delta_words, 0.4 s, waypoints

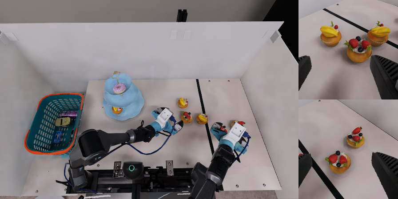R 403 772 283, 52 58 63, 77 0 -63, 93. L 141 833 396, 67 44 60, 67 -1 -74, 91. Camera 935, 0 85 52, 100 -1 0

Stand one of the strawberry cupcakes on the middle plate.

R right 0 open 1 L right 45 up 2 near 6 tipaway 1 cw 6 tipright 1 open 1
